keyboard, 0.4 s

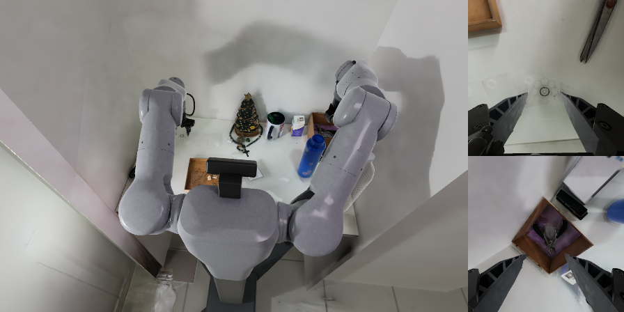R 426 768 777, 10 97 23, -81 21 -55, 64. L -243 910 811, 0 100 0, -98 0 19, 58. Camera 944, 0 80 60, 100 0 0

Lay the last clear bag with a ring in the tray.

L> d26 r8 s57 q3 j1 x2
